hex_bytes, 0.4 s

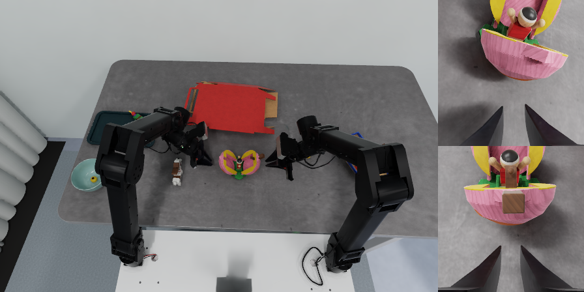R 168 822 442, -70 71 4, 5 0 100, 16. L -43 826 449, 67 71 -21, 9 -35 -93, 17. Camera 872, -1 85 53, 100 1 0

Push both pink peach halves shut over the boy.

7FC8068008037FE7EDD608037FD7FE800800800CFB
